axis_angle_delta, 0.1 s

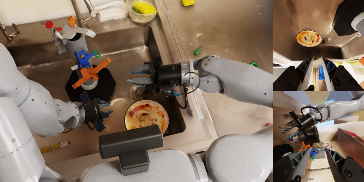R 346 -48 352, 21 98 -4, 18 1 98, 37. L 320 26 202, 25 -68 -69, 96 28 7, 22. Camera -71 19 1115, 43 -9 -90, -21 -98 0

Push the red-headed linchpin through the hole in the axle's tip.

right position: 0.0 0.0 0.0; rotation: 0.32 -0.94 -0.10 0.1; gripper: 3.6
left position: 0.1 -2.7 -3.9; rotation: -0.81 0.55 -0.22 2.3; gripper: 2.2
